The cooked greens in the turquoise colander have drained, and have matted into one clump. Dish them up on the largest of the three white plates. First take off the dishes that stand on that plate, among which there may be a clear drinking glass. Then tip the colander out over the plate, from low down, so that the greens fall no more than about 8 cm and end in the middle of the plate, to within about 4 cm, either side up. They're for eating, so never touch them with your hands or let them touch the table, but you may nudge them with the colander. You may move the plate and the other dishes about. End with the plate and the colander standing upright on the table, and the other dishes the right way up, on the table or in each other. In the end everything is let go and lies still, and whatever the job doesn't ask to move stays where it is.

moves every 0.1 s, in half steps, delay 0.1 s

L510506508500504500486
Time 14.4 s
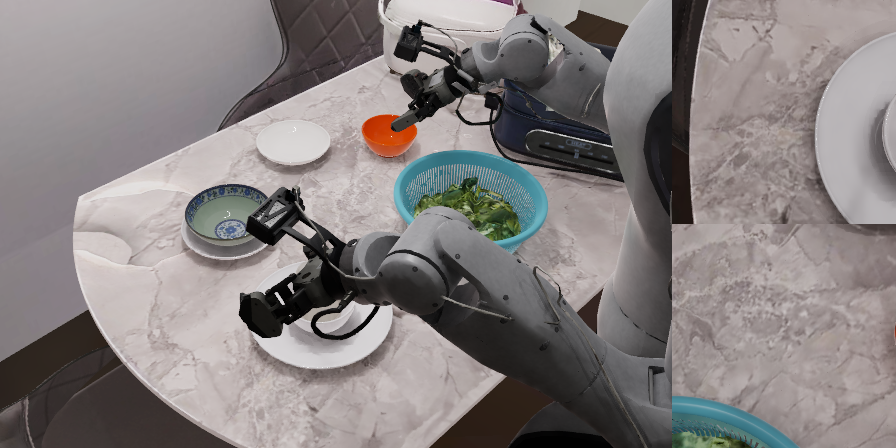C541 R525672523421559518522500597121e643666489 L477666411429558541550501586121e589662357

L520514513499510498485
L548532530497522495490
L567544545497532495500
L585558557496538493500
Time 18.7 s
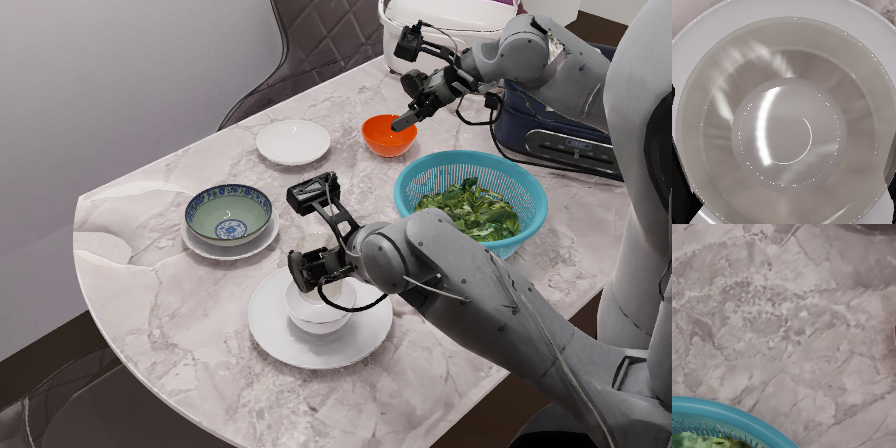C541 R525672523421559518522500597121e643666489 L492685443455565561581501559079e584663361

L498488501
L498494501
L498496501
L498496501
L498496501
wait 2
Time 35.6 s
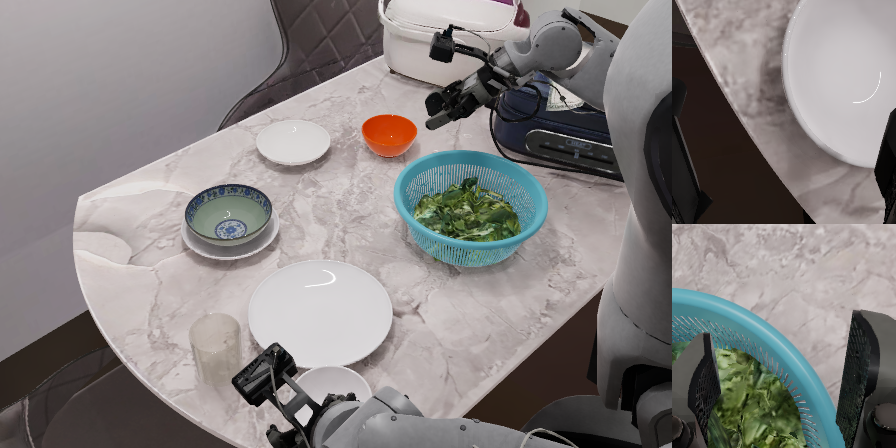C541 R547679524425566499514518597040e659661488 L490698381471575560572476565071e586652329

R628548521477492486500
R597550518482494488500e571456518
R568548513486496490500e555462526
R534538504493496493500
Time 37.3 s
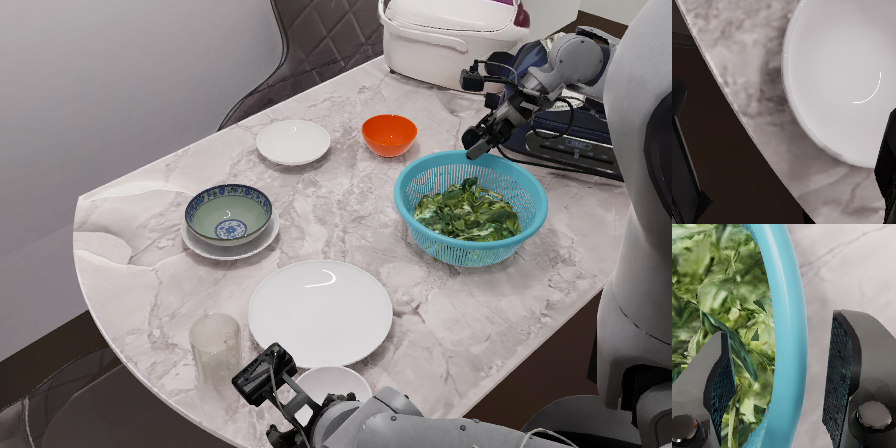C541 R560698525431570483509532594037e669656491 L490698381471575560572476565071e586652329

R493506497498502501464
R497502499498502501464
R500500500500500500477e504496507
R500500500500500500494e504496507
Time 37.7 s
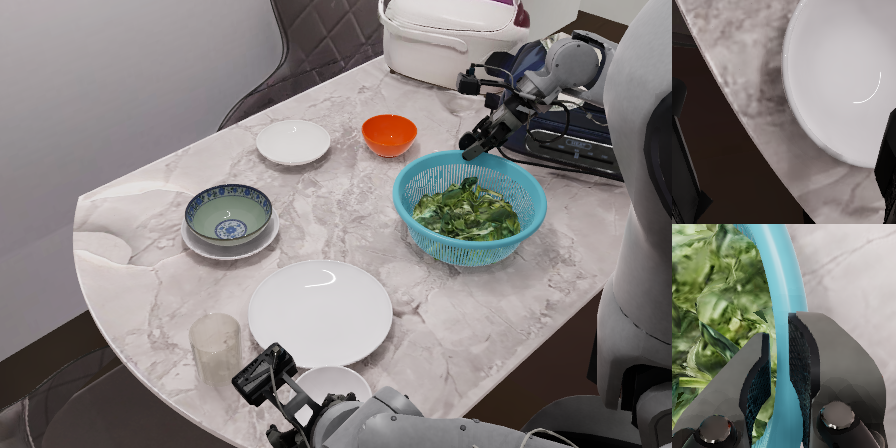C541 R559698524430570483509532594007e668657491 L490698381471575560572476565071e586652329

R502500499500500500494
R502502499500500500494
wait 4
R500494500
R500486500
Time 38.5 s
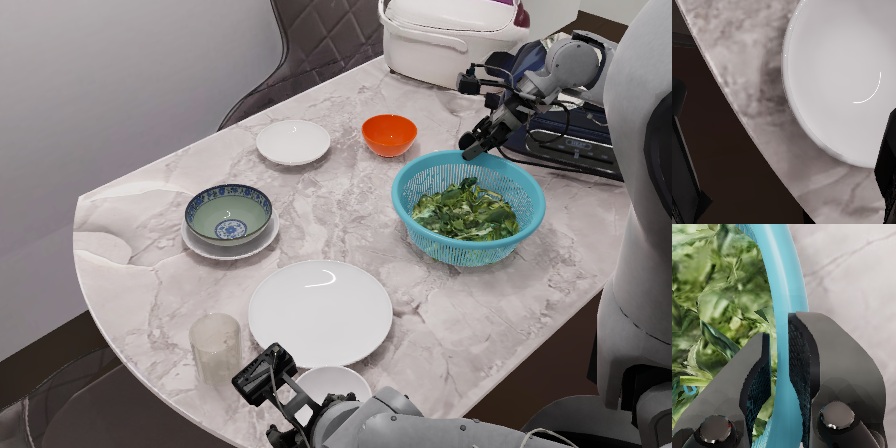C541 R560698524431570483509532594007e668656491 L490698381471575560572476565071e586652329

R500466500497500499494
R498448501
R495448503
R493456504
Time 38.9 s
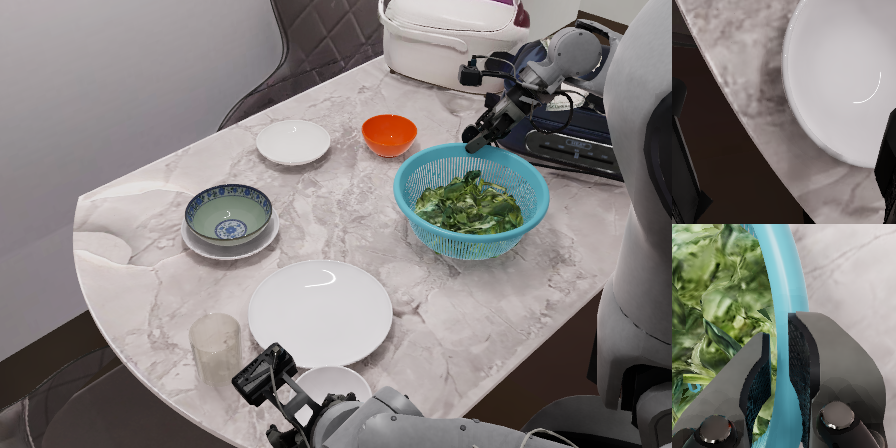C541 R560693524432571482510534594007e669656493 L490698381471575560572476565071e586652329

R495474503
R494486502e506492513
R496492501e508494512
R497496499
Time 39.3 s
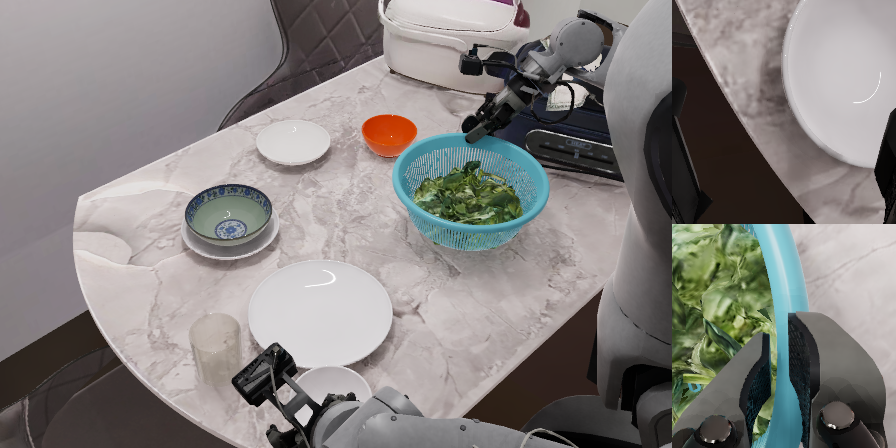C541 R560689525431570483510533594007e669655494 L490698381471575560572476565071e586652329

R496494498
R496494498
R496496498
hold
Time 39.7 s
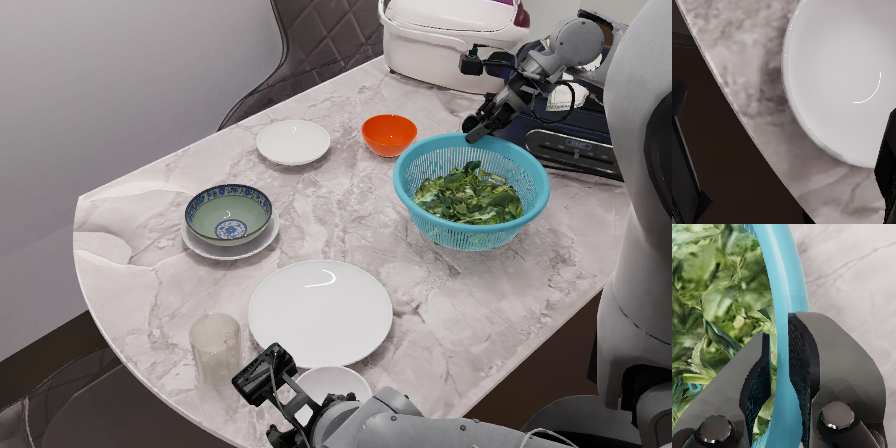C541 R560689524431570482510533594007e669655495 L490698381471575560572476565071e586652329

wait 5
R489494498501500502494
R479490497507500503494
R453476490515500505494
R431466483522498507494
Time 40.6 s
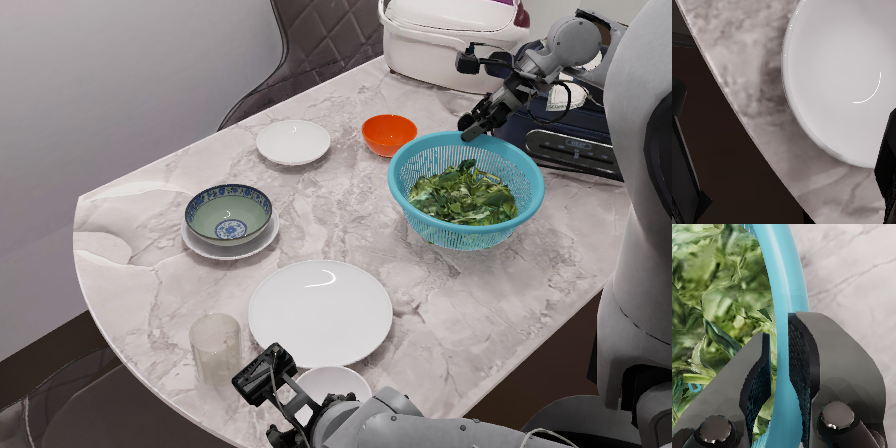C541 R556687524430570487510528595007e666656496 L490698381471575560572476565071e586652329

R408452472527496511494e453518526
R398450468531498511494e439520530
R392446463532496513494
R390446459532494513494
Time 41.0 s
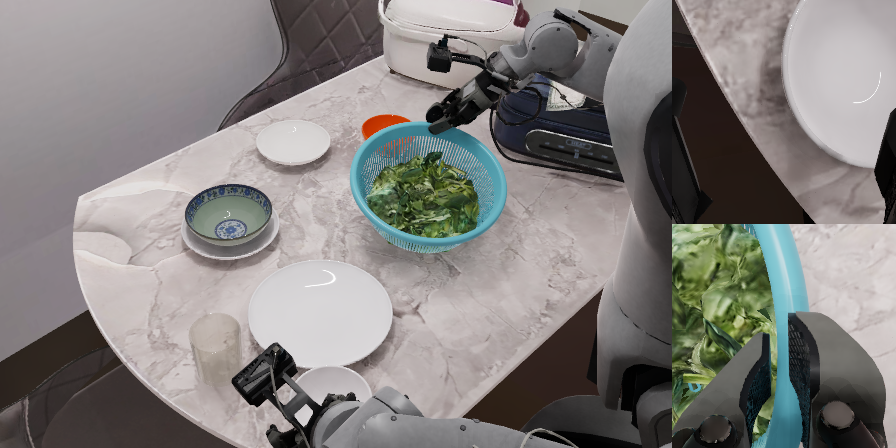C541 R537679519426567501509508599007e655660500 L490698381471575560572476565071e586652329

R390448459532496513494
R392452458532496513494
R392454456531496511494
R392454456531496511494
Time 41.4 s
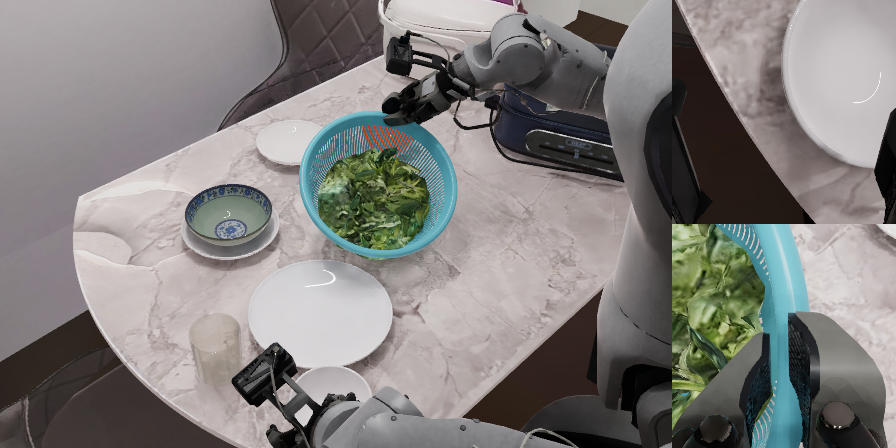C541 R516669512421559515507485599007e637663503 L490698381471575560572476565071e586652329

R391456454532498513494
R390458452532498513494
R403464453528496510494
R413466459527498509494
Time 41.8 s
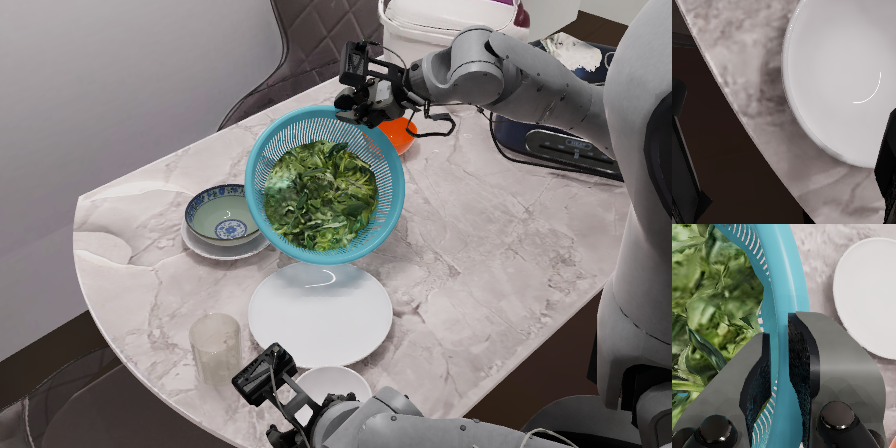C541 R495661504416548526508463593007e620662502 L490698381471575560572476565071e586652329

R439478473518500505494
R461486480509498503494
R482494495
R494498499
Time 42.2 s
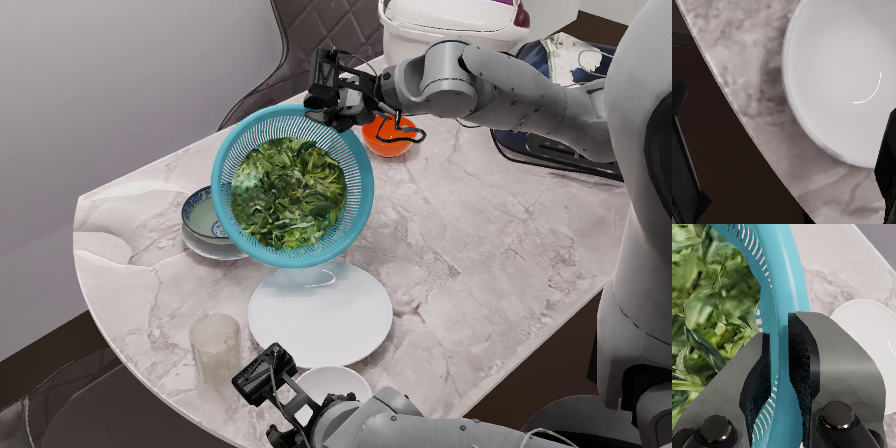C541 R487658500415543529508456589007e611661500 L490698381471575560572476565071e586652329

hold
hold
R502498492507502503494
R506496480512502504494
R514496452523500506494
